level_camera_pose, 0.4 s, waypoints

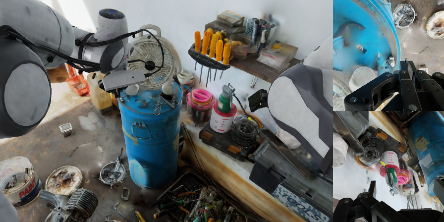R 290 411 471, -5 87 49, -100 -2 -6, 88. L -180 553 707, -10 97 21, -91 -1 -41, 7. Camera 1150, 2 67 74, 100 -2 0
R572603368495587549400498494088 L455638427490597521409499459007

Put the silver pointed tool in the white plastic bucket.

L454637425490597521409500459000
